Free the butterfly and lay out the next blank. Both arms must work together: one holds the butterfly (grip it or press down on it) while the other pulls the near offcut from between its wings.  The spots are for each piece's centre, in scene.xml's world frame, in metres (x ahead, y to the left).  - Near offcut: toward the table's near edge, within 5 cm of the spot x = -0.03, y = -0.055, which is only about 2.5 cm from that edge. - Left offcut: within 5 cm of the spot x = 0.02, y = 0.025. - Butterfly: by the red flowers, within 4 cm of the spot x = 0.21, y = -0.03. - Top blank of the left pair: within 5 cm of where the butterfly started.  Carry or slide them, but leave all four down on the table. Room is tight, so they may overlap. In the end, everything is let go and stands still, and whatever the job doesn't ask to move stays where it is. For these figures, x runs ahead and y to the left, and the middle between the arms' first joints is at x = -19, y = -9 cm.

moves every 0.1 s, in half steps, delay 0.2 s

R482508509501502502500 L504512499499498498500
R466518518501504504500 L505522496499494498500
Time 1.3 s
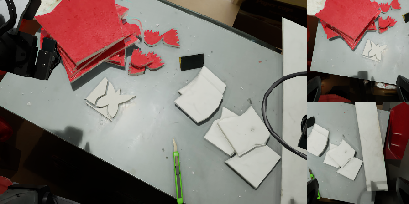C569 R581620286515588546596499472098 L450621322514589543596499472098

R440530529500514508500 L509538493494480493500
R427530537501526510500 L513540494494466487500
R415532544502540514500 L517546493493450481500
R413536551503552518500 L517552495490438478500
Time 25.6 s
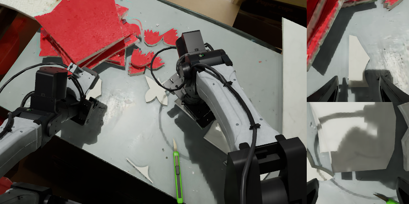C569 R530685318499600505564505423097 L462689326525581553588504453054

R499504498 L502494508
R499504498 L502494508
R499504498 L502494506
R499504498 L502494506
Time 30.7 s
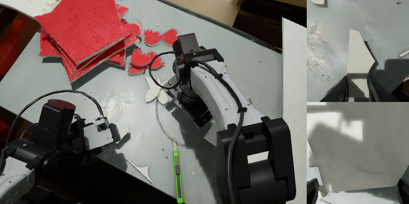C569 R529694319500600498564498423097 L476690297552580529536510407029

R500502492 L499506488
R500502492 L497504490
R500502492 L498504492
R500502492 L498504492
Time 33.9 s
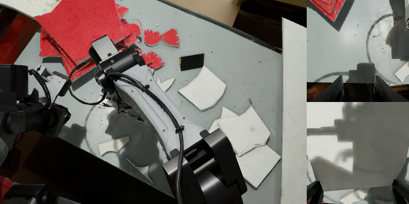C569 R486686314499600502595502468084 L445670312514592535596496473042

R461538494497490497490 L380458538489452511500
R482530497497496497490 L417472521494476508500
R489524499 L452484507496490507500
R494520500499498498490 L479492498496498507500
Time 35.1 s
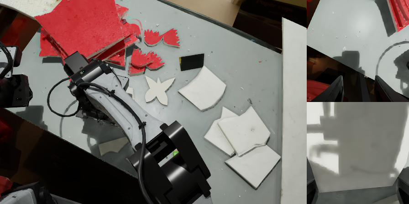C569 R478696312503600496597496475097 L427665318501596529600497506042

R539364491519498507500 L485490504500498506500
R580360480524498506500 L485490504500498506500
R615372472528498505500 L485490504500498506500
R645398476534500501500 L487490504500498506500
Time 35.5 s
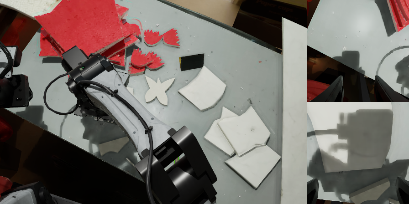C569 R481684309501600499597499476097 L427665318501596529600497506042

R651416489540498503500 L488494503
R648430494545496504500 L492498500
R646434497547494504500 L493500498
R641440498549494503500 L494500500
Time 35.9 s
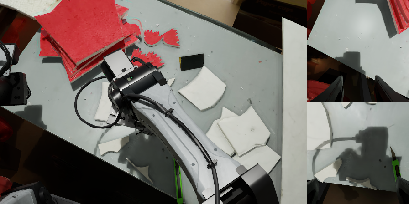C569 R507672300502600505596500473097 L426664319499595530600499506042

R637444499546492502500 L494500500
R627454500539492499500 L494500500
R615460501531490498500 L494500500
R567470508525488499500 L494500500
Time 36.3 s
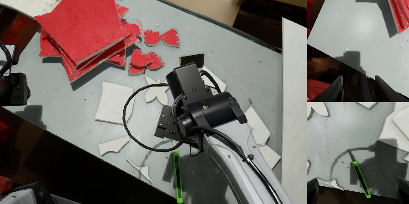C569 R532666294500598517596505471097 L426664319499596529600499506042

R525478514521486500500 L494500500
R498484515517486501500 L496500501
R492484515517490501500
R492484517518494503500
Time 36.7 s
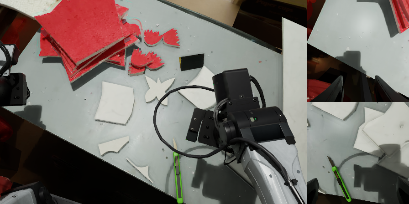C569 R542664294502598520596504473097 L426664319498596529600500506042

R492484517518496503500
R492484517518496503500
R492484517518496503500
R492484517518496503500
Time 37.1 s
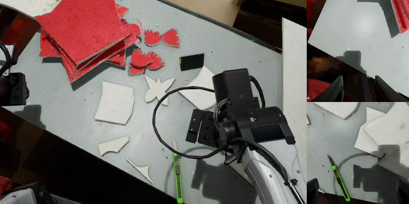C569 R542664294502598520597504475097 L426664319498596529600500506042

R492484517518496503500
R492484517518496503500
R494484516518498503500
R494484516518498503500
R492484517518498503500
R492484517518498503500
R492484517518498503500
R494484516518498503500
R494484516518498503500
R494484514517498501500
R494484514515498502500
R494484514515498502500
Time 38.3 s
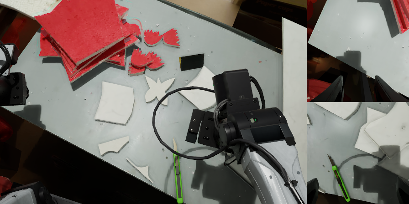C569 R542664294501598521597504475097 L426664319498596529600500506042

R494484514515498502500
R494484514515498502500
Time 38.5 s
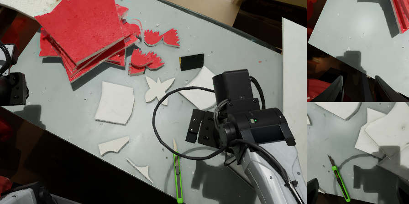C569 R542664294501598521597504475097 L426664319498596529600500506042

done
